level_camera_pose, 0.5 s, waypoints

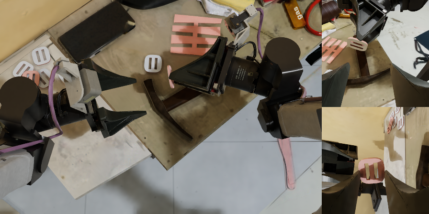R 33 747 330, -93 10 34, 19 96 23, 37. L -48 719 276, 96 1 29, 29 -1 -96, 62. Camera 882, 0 94 34, 100 0 0
R508687332407510534519596523037 L488680319596501529529499404062

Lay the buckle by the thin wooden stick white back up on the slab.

R504683323403501523501600498026 L488680318596501526526497404062
